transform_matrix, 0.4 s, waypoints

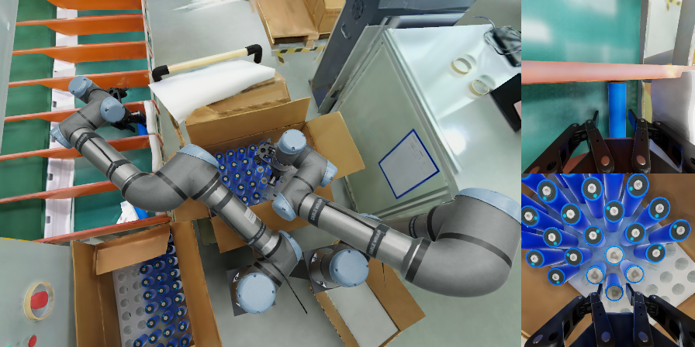R 387 -16 148, -1 1 -100, 76 -65 -1, 50. L 767 509 49, 0 -31 -95, 0 -95 31, 63. Camera 96 220 1083, 32 -18 -93, -23 -97 11
right matrix: 0.651 0.759 -0.010 0.387 0.759 -0.650 0.007 -0.016 -0.001 -0.013 -1.000 0.148; gripper: 0.050
left matrix: 1.000 -0.003 -0.002 0.767 -0.003 -0.949 -0.314 0.509 -0.001 0.314 -0.949 0.049; gripper: 0.063

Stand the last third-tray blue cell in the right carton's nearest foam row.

right matrix: 0.651 0.759 -0.006 0.387 0.759 -0.651 0.009 -0.016 0.003 -0.011 -1.000 0.189
left matrix: 1.000 -0.003 -0.001 0.767 -0.003 -0.950 -0.314 0.509 0.000 0.314 -0.950 0.050
